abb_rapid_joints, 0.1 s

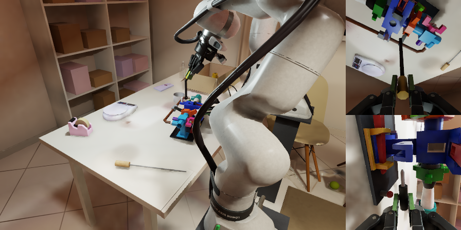R joints 49 27 18 -145 -125 106 79, 355 -81 64, 93 21 -30, 29 7 95, 14. L joints -136 25 87 -114 0 120 87, 389 54 308, 37 23 -90, -68 73 -10, 17. Camera -104 936 642, 49 -73 -48, -83 -55 -1
T_ROB_R: MoveAbsJ [48.5,27.4,18.5,-144.6,-124.8,106.4,79.0], vmax, fine, tool0;
T_ROB_R: g_MoveTo 13.8;
T_ROB_L: MoveAbsJ [-136.3,25.5,87.1,-114.4,0.2,119.8,87.4], vmax, fine, tool0;
T_ROB_L: g_MoveTo 16.7;

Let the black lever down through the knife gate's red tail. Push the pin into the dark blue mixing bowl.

T_ROB_R: MoveAbsJ [48.5,27.0,18.6,-145.0,-124.8,106.5,79.2], vmax, fine, tool0;
T_ROB_R: g_MoveTo 0.0;
T_ROB_L: MoveAbsJ [-131.2,21.7,79.8,-111.3,1.8,121.1,100.7], vmax, fine, tool0;
T_ROB_L: g_MoveTo 0.5;
